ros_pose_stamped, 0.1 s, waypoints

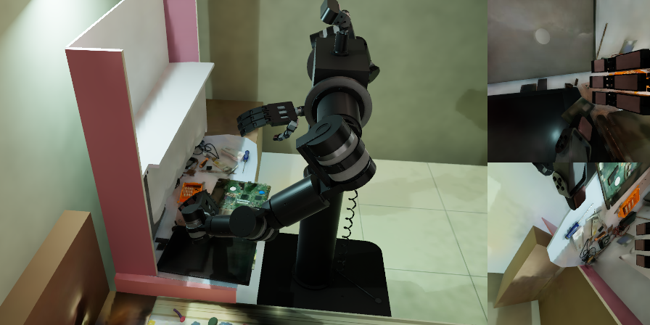R 274 -423 177, 31 67 -67, 94 -34 9, 117, tips -36 86 166, 67 209 226, 63 236 201, 63 256 169. L 536 119 27, -11 -30 -95, -70 70 -14, 51, tips -23 -99 154, -24 -151 165, -34 -171 140, -32 -190 112. Camera 117 1550 1361, 12 -82 -56, -99 -14 0
right_pose: {position: {x: 0.2740, y: -0.4233, z: 0.1774}, orientation: {x: -0.737, y: -0.541, z: -0.354, w: 0.196}}
right_gripper: {position: 0.1170}
right_thumb: {thumb_x: -0.0358, thumb_y: 0.0855, thumb_z: 0.1660}
right_index: {index_x: 0.0675, index_y: 0.2091, index_z: 0.2258}
right_middle: {middle_x: 0.0633, middle_y: 0.2362, middle_z: 0.2006}
right_ring: {ring_x: 0.0628, ring_y: 0.2561, ring_z: 0.1690}
left_pose: {position: {x: 0.5361, y: 0.1189, z: 0.0271}, orientation: {x: 0.366, y: -0.916, z: 0.122, w: 0.111}}
left_gripper: {position: 0.0510}
left_thumb: {thumb_x: -0.0229, thumb_y: -0.0993, thumb_z: 0.1542}
left_index: {index_x: -0.0245, index_y: -0.1510, index_z: 0.1648}
left_middle: {middle_x: -0.0338, middle_y: -0.1714, middle_z: 0.1402}
left_ring: {ring_x: -0.0325, ring_y: -0.1895, ring_z: 0.1124}

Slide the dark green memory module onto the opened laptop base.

right_pose: {position: {x: 0.2747, y: -0.4225, z: 0.1781}, orientation: {x: -0.736, y: -0.542, z: -0.354, w: 0.196}}
right_gripper: {position: 0.1169}
right_thumb: {thumb_x: -0.0349, thumb_y: 0.0862, thumb_z: 0.1653}
right_index: {index_x: 0.0672, index_y: 0.2091, index_z: 0.2257}
right_middle: {middle_x: 0.0630, middle_y: 0.2361, middle_z: 0.2005}
right_ring: {ring_x: 0.0626, ring_y: 0.2560, ring_z: 0.1689}
left_pose: {position: {x: 0.5367, y: 0.1202, z: 0.0274}, orientation: {x: 0.368, y: -0.915, z: 0.121, w: 0.110}}
left_gripper: {position: 0.0504}
left_thumb: {thumb_x: -0.0233, thumb_y: -0.0993, thumb_z: 0.1539}
left_index: {index_x: -0.0240, index_y: -0.1517, index_z: 0.1652}
left_middle: {middle_x: -0.0339, middle_y: -0.1713, middle_z: 0.1401}
left_ring: {ring_x: -0.0326, ring_y: -0.1893, ring_z: 0.1122}
